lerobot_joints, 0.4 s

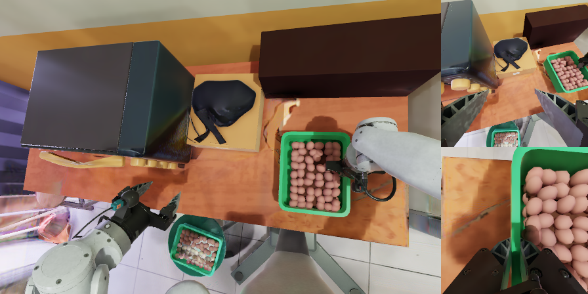R joints -141 61 115 -109 8 -38 38, 306 -159 66, -24 8 -97, 6 100 6, 5. L joints 41 70 -59 -137 -118 46 -30, 251 300 337, 54 -13 -83, -27 -96 -2, 83. Camera 290 -6 855, 13 30 -95, 3 -95 -30
{"right_j1.pos": -141.1, "right_j2.pos": 61.0, "right_j3.pos": 114.8, "right_j4.pos": -109.0, "right_j5.pos": 7.6, "right_j6.pos": -37.6, "right_j7.pos": 37.6, "right_grip.pos": 6, "left_j1.pos": 41.5, "left_j2.pos": 69.6, "left_j3.pos": -59.0, "left_j4.pos": -136.9, "left_j5.pos": -118.4, "left_j6.pos": 46.0, "left_j7.pos": -29.7, "left_grip.pos": 100}

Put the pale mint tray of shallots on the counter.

{"right_j1.pos": -142.5, "right_j2.pos": 61.2, "right_j3.pos": 114.9, "right_j4.pos": -108.5, "right_j5.pos": 6.6, "right_j6.pos": -37.0, "right_j7.pos": 36.9, "right_grip.pos": 0, "left_j1.pos": 41.5, "left_j2.pos": 69.6, "left_j3.pos": -59.0, "left_j4.pos": -136.9, "left_j5.pos": -118.4, "left_j6.pos": 46.0, "left_j7.pos": -29.7, "left_grip.pos": 100}
